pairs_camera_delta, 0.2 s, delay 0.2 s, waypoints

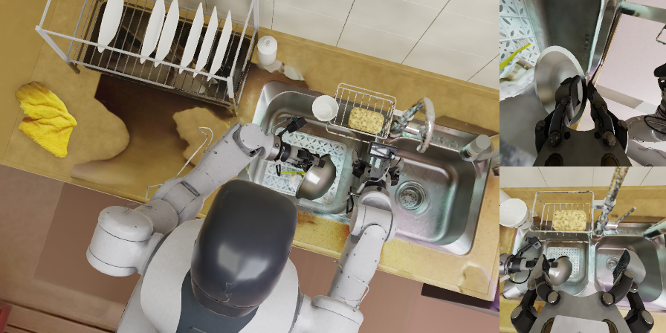R 343 -29 1674, 18 -69 70, 97 23 -2, 121. L 209 -8 1862, 90 28 34, 40 -17 -90, 11. Camera 1831, 0 -15 -99

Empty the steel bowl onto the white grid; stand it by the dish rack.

L: position x=+0 y=-1 z=-9 rotation rx=+2.7 ry=+1.6 rz=-0.8 grip=-11
